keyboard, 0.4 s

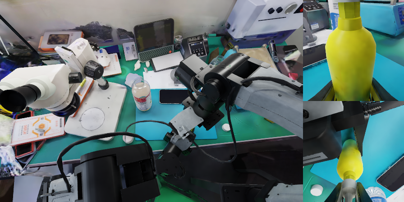R 140 465 149, 1 100 -1, -62 1 79, 16. L 136 555 144, 60 10 80, 80 1 -60, 35. Camera 596, -1 91 42, 100 1 0

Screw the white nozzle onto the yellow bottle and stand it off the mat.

R> f11 x4 L> x5
